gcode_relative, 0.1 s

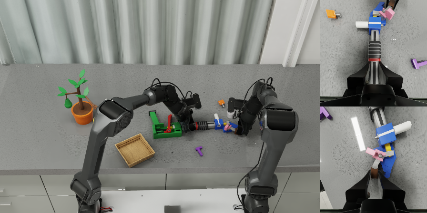R 267 -277 32, 1 21 -98, 96 -28 -4, 15. L 302 -88 24, 4 -50 -87, -100 -7 0, 20. Camera -653 64 1065, 71 -2 -70, -2 -100 0

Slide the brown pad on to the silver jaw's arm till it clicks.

T1 G91 G1 X0.5 Y1.6 Z-0.1 A0.0 B0.2 C0.1 S0.0
T2 G91 G1 X0.0 Y0.0 Z0.0 A0.0 B0.0 C0.0 S0.0
